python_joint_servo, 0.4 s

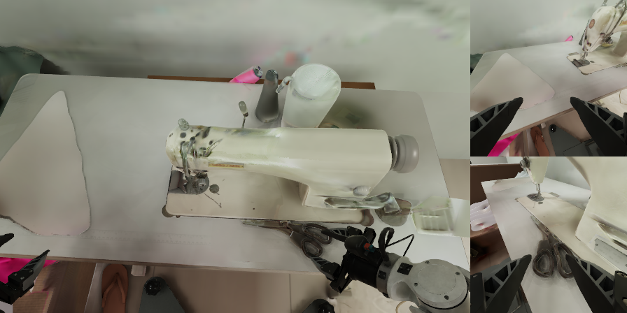R joints -131 -12 87 -121 44 3 13, 307 -178 32, 47 64 -60, 80 -59 0, 61. L joints 129 -75 -150 -121 -8 30 -71, 257 414 119, 76 -29 -58, -36 -93 0, 82. Camera 101 0 777, 50 2 -87, 4 -100 0
right.servo_j([-2.283, -0.204, 1.513, -2.105, 0.769, 0.057, 0.229])
right.gripper.move(0.061)
left.servo_j([2.258, -1.306, -2.625, -2.112, -0.138, 0.517, -1.239])
left.gripper.move(0.082)

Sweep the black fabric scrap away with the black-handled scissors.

right.servo_j([-2.207, -0.232, 1.460, -2.073, 0.753, 0.069, 0.264])
right.gripper.move(0.039)
